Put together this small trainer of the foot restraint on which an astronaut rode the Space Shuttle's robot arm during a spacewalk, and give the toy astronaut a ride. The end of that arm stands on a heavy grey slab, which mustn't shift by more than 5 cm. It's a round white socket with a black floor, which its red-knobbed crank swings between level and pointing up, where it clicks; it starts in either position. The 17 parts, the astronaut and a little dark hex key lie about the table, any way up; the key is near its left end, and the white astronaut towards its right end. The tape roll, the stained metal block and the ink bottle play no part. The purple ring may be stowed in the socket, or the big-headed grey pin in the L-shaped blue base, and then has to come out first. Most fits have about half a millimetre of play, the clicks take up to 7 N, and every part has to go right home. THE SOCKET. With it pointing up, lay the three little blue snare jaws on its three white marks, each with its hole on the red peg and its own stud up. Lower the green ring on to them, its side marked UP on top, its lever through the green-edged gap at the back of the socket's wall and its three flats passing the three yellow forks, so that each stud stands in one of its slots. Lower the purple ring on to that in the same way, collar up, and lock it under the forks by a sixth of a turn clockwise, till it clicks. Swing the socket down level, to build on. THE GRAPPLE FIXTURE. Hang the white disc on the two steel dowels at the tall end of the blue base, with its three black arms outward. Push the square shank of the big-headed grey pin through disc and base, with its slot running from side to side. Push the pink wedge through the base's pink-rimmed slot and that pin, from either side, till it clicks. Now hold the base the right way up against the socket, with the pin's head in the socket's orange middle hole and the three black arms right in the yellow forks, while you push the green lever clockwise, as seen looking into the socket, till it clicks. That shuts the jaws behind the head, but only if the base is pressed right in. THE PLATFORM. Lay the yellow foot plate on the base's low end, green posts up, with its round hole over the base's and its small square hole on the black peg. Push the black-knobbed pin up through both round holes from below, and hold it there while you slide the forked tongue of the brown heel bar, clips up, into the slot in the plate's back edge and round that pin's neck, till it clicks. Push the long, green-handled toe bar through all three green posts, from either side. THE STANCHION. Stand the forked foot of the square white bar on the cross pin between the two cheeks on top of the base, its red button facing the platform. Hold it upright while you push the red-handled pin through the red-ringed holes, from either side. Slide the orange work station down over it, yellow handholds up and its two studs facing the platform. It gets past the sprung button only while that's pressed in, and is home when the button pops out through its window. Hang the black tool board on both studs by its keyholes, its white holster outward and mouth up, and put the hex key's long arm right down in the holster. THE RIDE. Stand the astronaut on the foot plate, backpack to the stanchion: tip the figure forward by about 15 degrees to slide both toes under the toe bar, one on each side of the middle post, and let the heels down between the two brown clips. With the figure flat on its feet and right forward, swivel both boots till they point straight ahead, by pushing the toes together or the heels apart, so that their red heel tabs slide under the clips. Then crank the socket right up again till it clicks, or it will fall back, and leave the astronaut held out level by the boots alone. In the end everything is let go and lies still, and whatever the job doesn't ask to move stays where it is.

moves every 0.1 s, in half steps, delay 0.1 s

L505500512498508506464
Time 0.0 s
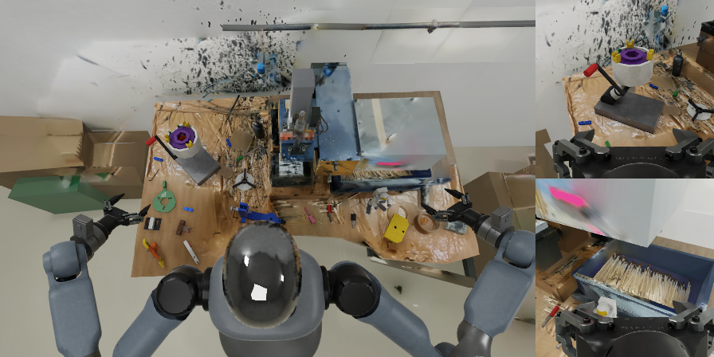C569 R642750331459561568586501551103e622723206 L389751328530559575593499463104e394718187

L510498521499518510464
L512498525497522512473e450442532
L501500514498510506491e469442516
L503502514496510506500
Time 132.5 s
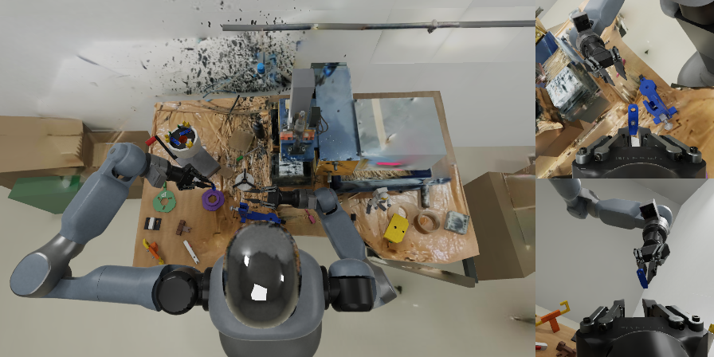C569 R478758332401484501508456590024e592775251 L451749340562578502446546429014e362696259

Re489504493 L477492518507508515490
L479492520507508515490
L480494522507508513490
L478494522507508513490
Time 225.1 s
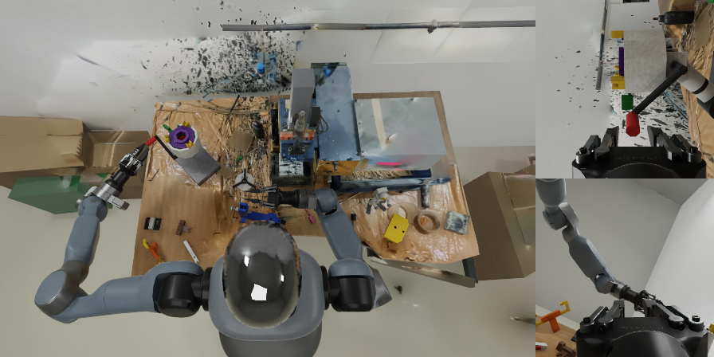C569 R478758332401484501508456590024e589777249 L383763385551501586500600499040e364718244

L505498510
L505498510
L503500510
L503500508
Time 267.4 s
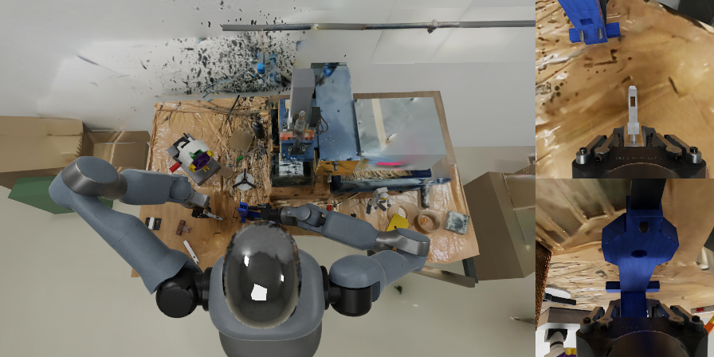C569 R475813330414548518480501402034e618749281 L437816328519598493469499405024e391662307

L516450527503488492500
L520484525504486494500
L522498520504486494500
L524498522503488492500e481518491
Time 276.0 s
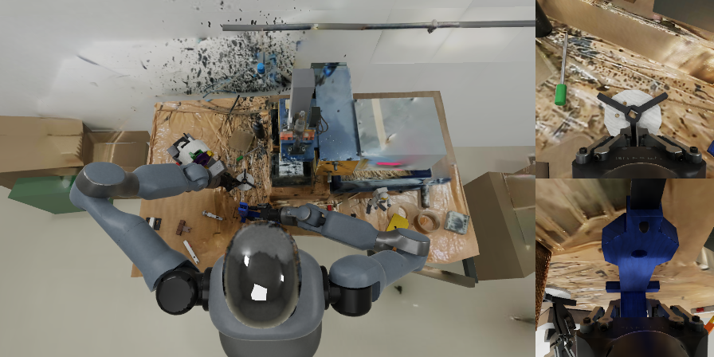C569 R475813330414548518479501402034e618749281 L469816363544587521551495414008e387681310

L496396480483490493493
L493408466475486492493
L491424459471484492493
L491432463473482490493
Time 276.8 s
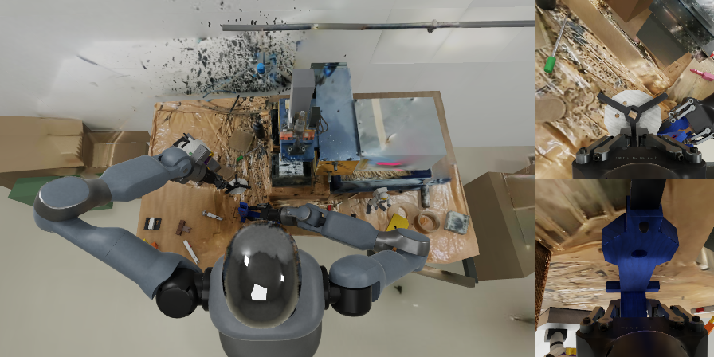C569 R475813330414548518479501402034e618749281 L466788349553585499565459436008e379668295

L492458469473482488493
L496462472475480488493e505472484
L498468474475480486493e511466489
L496472472475480486493
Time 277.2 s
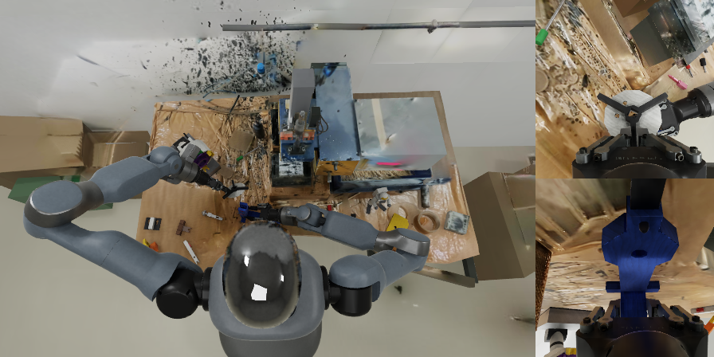C569 R475813330414548518479501402034e618749281 L465778340563577489567439457008e379663290

L494480474477480486493
L498482478479480486493e508480493
L499488488485486491493e525464510
L497494488485486493493
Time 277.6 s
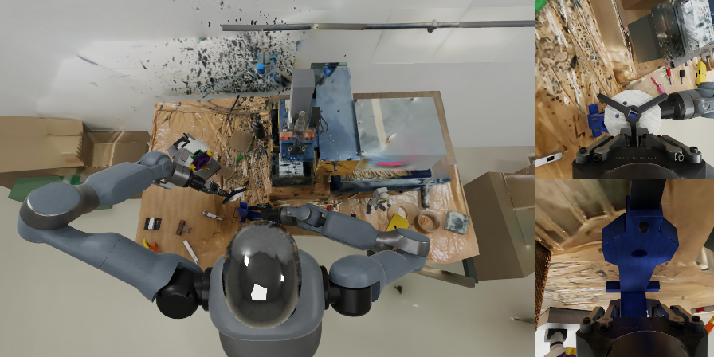C569 R475813330414548518479501402034e618749281 L465775336571569487565429475008e379661288

L499494484481480487493
L496498480479478484493e504496506
L498502480479478482493e513492517
L495512484479476484493
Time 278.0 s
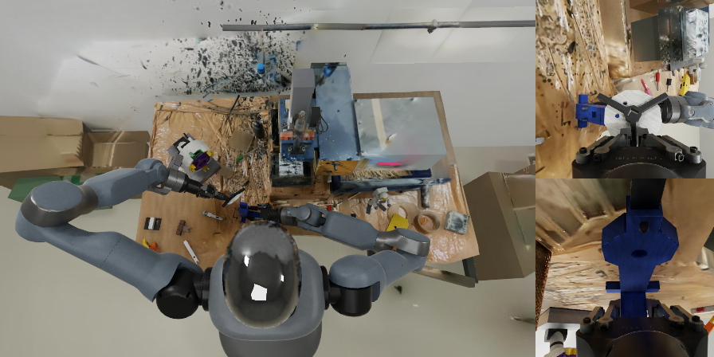C569 R475813330414548518479501402034e618749281 L465774332580558488558419497008e380660290

L495518486479476484493
L495522488481476483493e506518526
L493526490481476483493e513516537
L493522490487486491493
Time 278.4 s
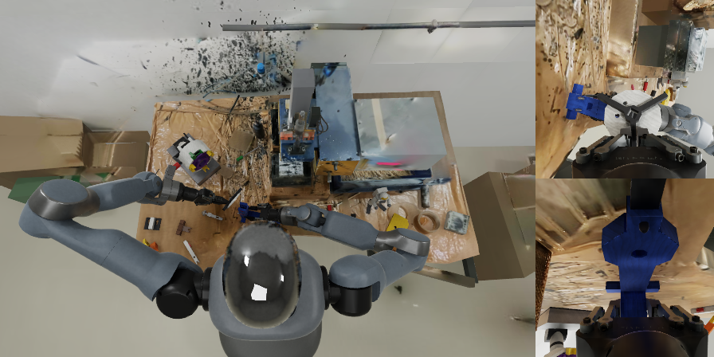C569 R475813330414548518479501402034e618749281 L464778330589546496546413519008e380663293

L494522496489486493493
L496522502489482489493e513518533
L494528496489482489493e519522543
L492532495489486493493
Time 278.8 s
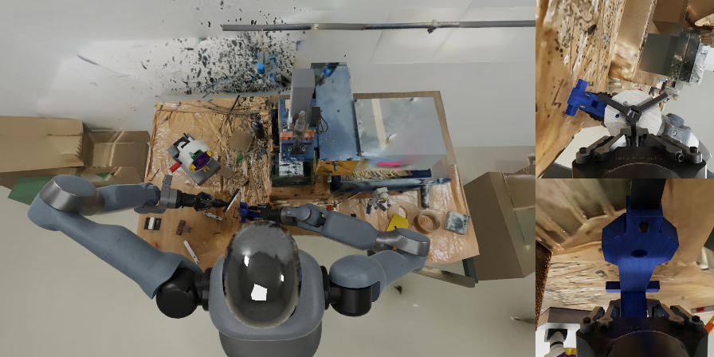C569 R475813330414548518479501402034e618749281 L463782329592540503537412531008e381667297

L492530497491486491493
L494530500491484491493
L494526500493486492493e508530525
L496524502495490492493e512528531
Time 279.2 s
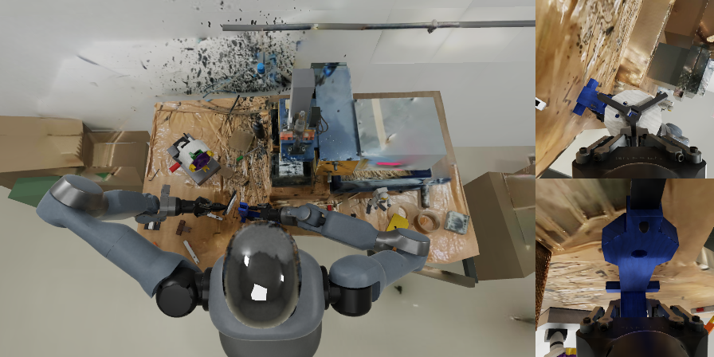C569 R475813330414548518479501402034e618749281 L462787329593535510529412539008e380673300

L494530500494490494493
L492528501494490494493
L494522500496490494493
L496520504498492494493
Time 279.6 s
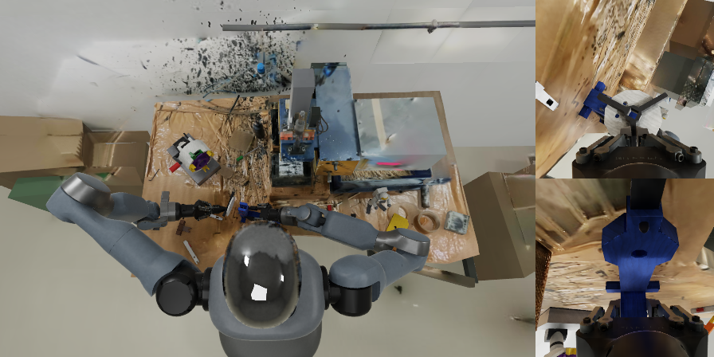C569 R475813330414548518479501402034e618749281 L460792329594531516521413545008e381680304

L498520502498492496493e503526512
L496516504498494496493e507518513
L502514498
L506512500498496498493
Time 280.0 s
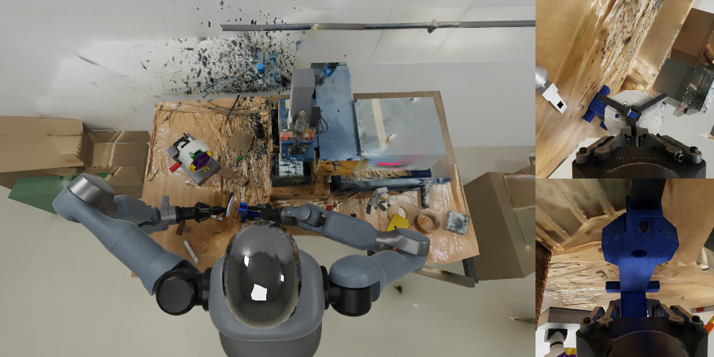C569 R475813330414548518479501402034e618749281 L460795329594528519517413547008e381684305

L510510501
L510510497498496498493
L508508499
L508508497
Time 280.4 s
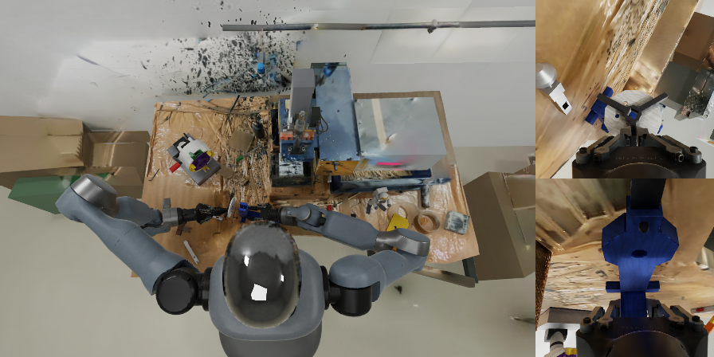C569 R475813330414548518479501402034e618749281 L461797329594528521514414549008e381687306

L508508499500498498493
L508508499
L506508502500496498493
L506506502
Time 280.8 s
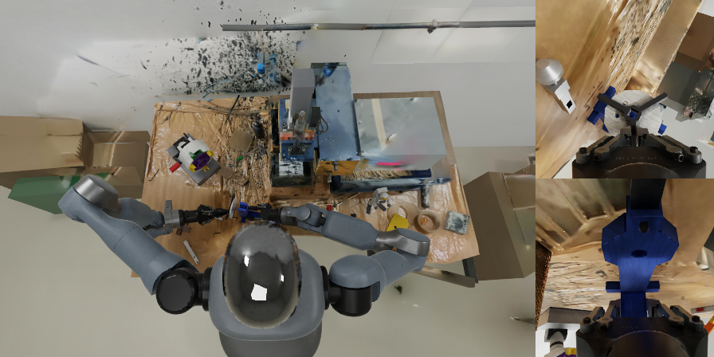C569 R475813330414548518479501402034e618749281 L463799328594527523513414549008e381689306

L506506500498496498493
L508506501e489514489
L508508499e489516487
L508506499500498498493
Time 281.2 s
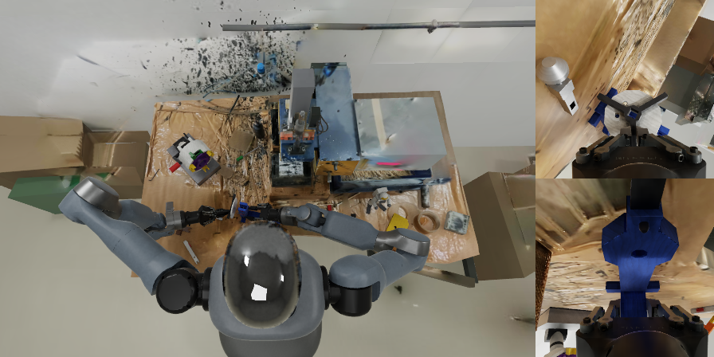C569 R475813330414548518479501402034e618749281 L464801328593526524511414551008e380691305

L506506500
L502504500
hold
hold
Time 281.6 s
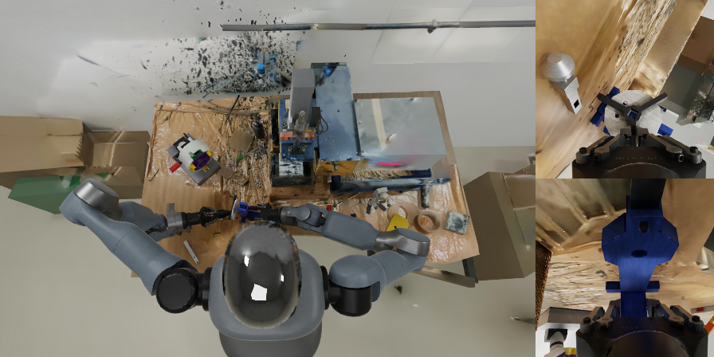C569 R475813330414548518479501402034e618749281 L464801328593526525510414551008e380693305

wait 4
L504500502
L508500501502500500493
L508500499
L506500498
L504500498e493502492
